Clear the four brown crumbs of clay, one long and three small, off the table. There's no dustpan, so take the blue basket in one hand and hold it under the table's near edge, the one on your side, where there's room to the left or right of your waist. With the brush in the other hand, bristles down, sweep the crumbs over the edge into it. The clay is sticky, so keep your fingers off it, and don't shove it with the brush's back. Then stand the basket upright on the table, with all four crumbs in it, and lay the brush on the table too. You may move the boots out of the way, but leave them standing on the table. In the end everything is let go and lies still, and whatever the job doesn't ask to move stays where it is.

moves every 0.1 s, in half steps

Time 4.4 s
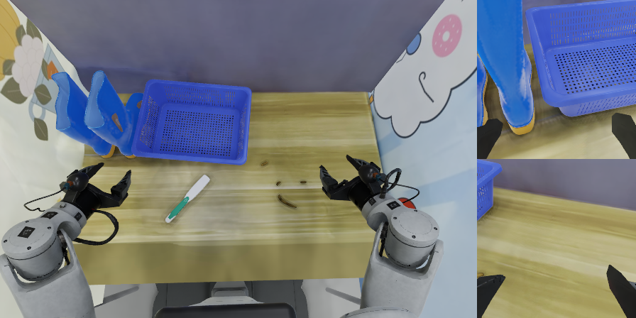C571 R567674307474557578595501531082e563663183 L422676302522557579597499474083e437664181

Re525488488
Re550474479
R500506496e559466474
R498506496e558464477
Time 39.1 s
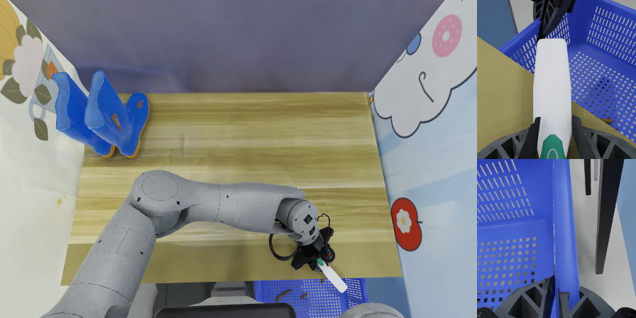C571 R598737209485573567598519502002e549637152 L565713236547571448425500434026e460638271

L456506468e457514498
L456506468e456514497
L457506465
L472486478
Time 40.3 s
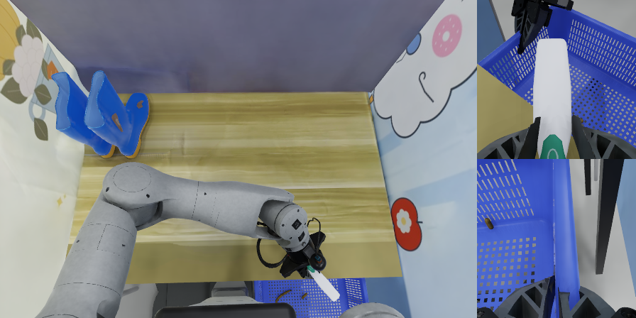C571 R598737209485573567598519502002e549637152 L557703233546572448425500434026e449635274

L500500500
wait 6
R501500469 L483502544500490500490
R501500437 L464502588500480500490
R501498420 L455504615501474502490
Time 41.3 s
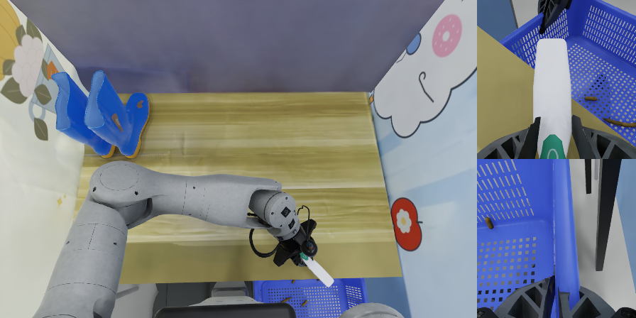C571 R598736202485572567598519502002e549636151 L552703244550572452431500428026e443634274

R501492424 L456504612500474500490
R501466446 L455504610500474500490
R501442464 L453504611501474502490
R501420484 L455502610500474500490
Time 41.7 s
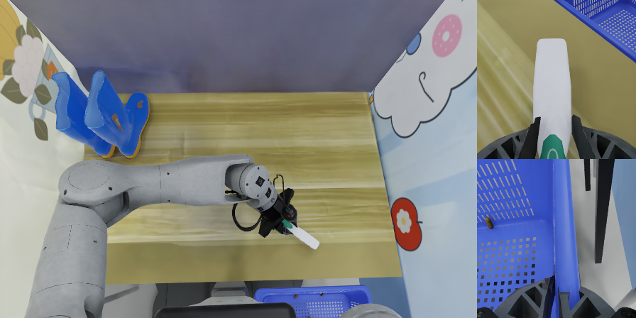C571 R598728193485573567598519501002e546629148 L544704266558572462445500416026e432631273

R503410492 L455504610500474500490
R501402497 L453506611500474500490
R500402496 L455502610500474500490
R500406500 L453502611501474502490
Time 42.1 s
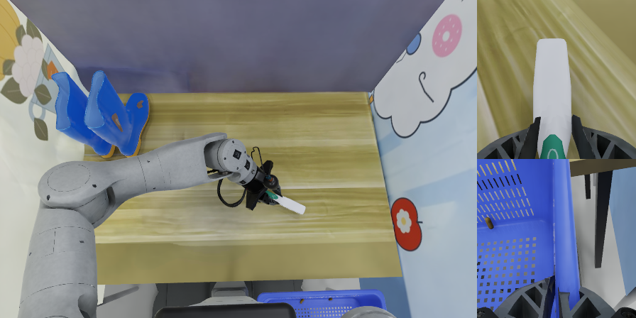C571 R598708192485573567598519501002e541619144 L534705288564572473461500408026e426630272

R503408505 L455502610500476500490
R501420530e475478499 L455502610500476500490
R501432553e477496502 L455504610500474500490
R500454584 L456502607500474500490
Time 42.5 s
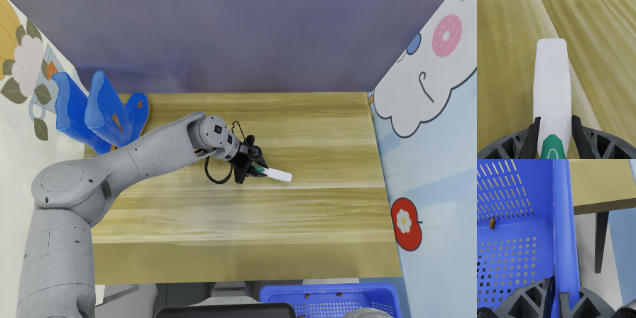C571 R598693200485573566598520500002e537614143 L525706310568572485478500402026e425629272

R501474599 L454502608500474500490
R500488611 L468508582500482500490
R499496618e523552511 L480518556500488500490
R495498620e527566516 L496528524
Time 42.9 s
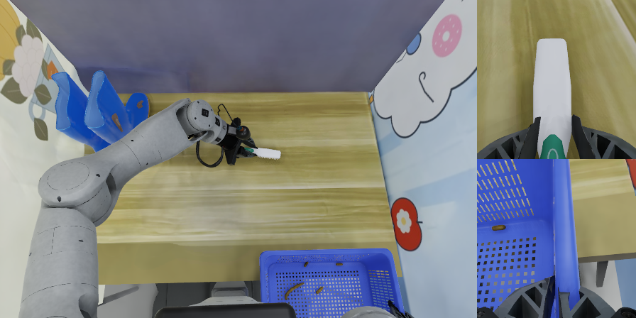C571 R598692222485574566598520500002e541620145 L519709325569572493490501401026e428629273

R501494623 L500536504
R500494622 L502524495
R496496622 L500510496
R495496620 L500500500500500500525
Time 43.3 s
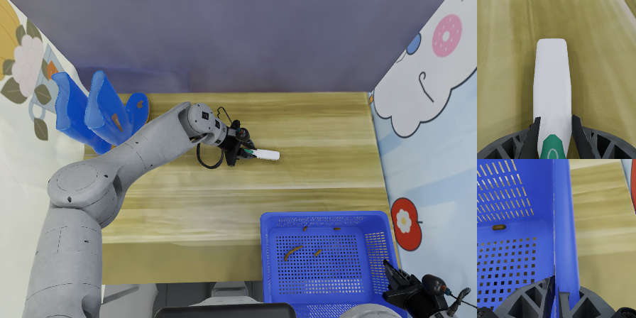C571 R599692246486574566598519500002e551632149 L519712325569572493490500400028e430631273

R495496620 L500500500500500500525
R490500613 L500500500500500500520
R484506605
R479514585
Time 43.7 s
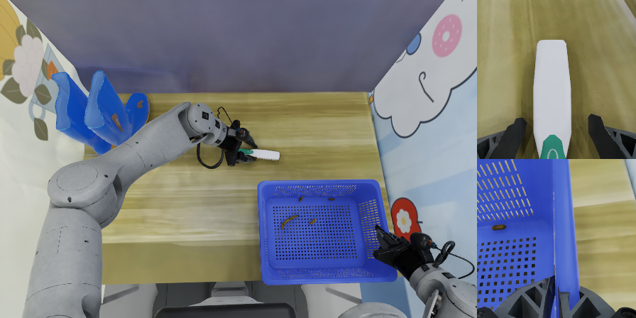C571 R597693267486573566598519501002e562643157 L519712325569572493490500400049e429631273

R476522567
R484526536e518512516 L483482501
R492526515e514498502 L466462503
R499520498 L462448509
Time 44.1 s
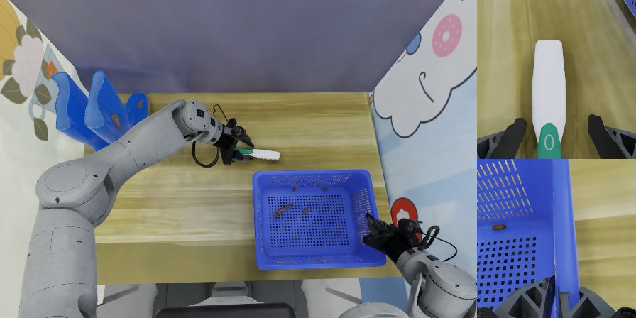C571 R595698274485573567598519501002e565646161 L515708325569572493490500401049e425629273

R499508498 L470442508
L478438506
L480438505
L488462503
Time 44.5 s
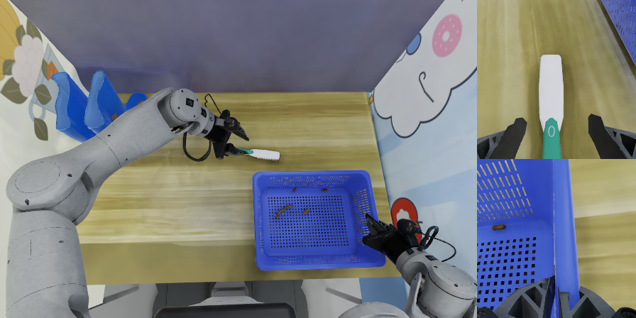C571 R595698274485573567598519501002e565646161 L511697326569572493490500401049e419624272

L495486503
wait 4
R500502500
R500504500
R500504500500500500540
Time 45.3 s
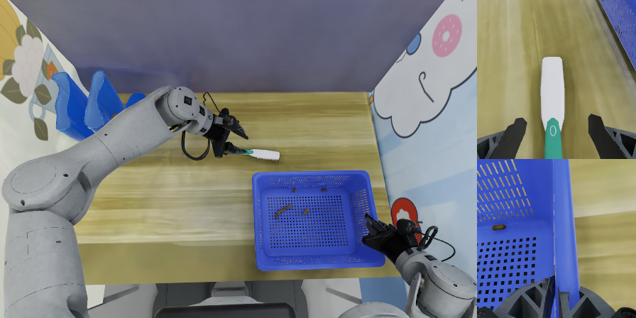C571 R595699274485573567598519501008e565646161 L510696326569572493490500400049e418623272

R500502500500500500540
R500500500500500500528
R502500499500500500508
hold
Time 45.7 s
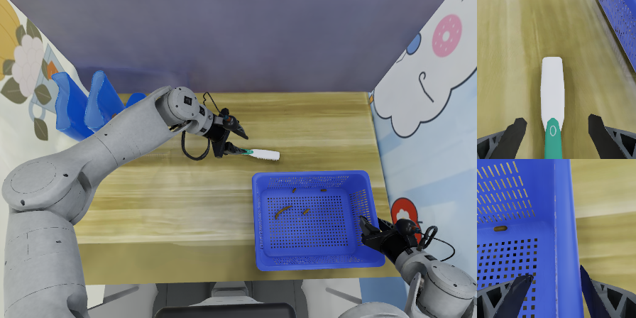C571 R595699274484573567598519502041e565646161 L510696326569572493490500400049e418623272

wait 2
R504478489
R506456480
R508446476
R508446474e505464473
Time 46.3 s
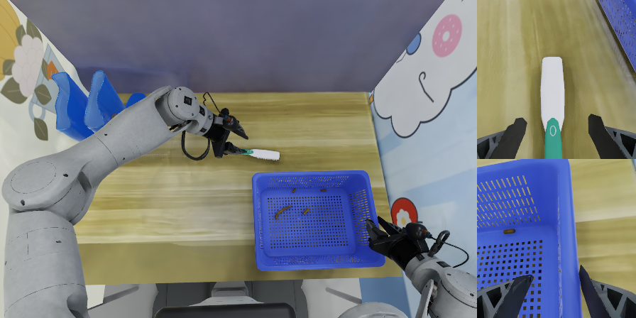C571 R595690270484572567598520502041e565642158 L510696326569572493490500400049e418623272

R509446473e507458472
R511448472
R506468484
R504490494
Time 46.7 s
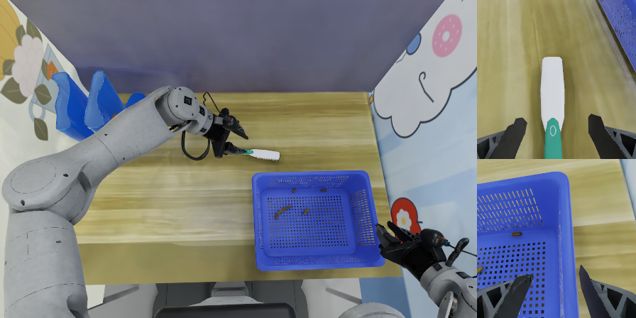C571 R597682266484573567598519502041e566637154 L510696326569572493490500400049e418623272

hold
hold
hold
hold
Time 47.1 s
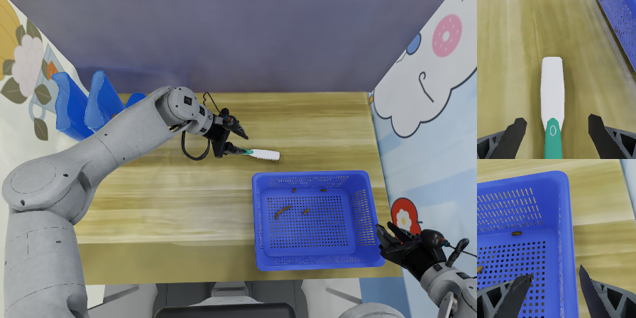C571 R597682266484573567598519502041e565637154 L510696326569572493490500400049e418623272

hold
hold
hold
hold
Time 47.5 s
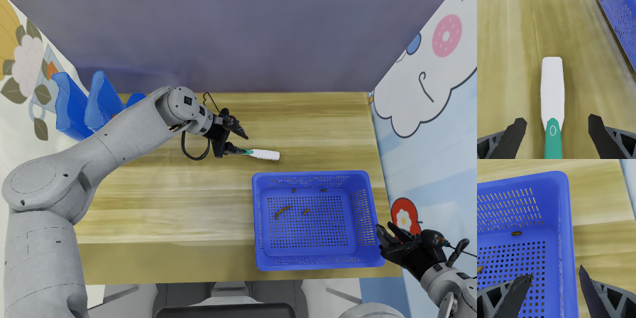C571 R597682266485573567598519502041e565637154 L510696326569572493490500400049e418623272

hold
hold
hold
hold
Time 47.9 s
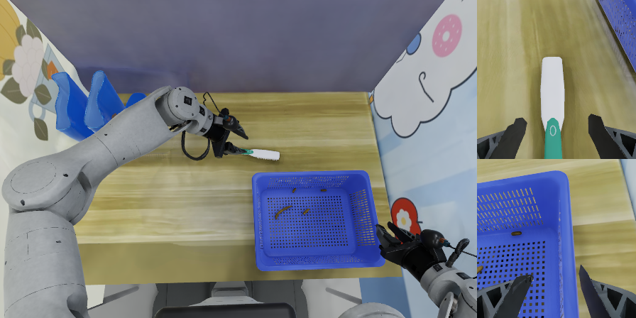C571 R597682266485573567598519502041e565637154 L510696326569572493490500400049e418623272

done
